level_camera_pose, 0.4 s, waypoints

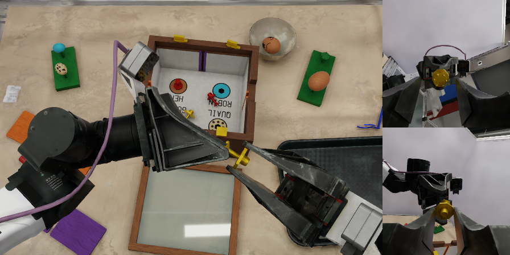R 68 448 147, -81 -52 28, 52 -39 76, 30. L 33 451 170, 97 -21 14, -14 -92 -38, 58. Camera 855, 0 92 40, 100 0 0
R517612287419448528552461576030 L508613293597479514486408462058

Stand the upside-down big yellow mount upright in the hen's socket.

R517612287419448528552460576020 L509612292597479514486409462058
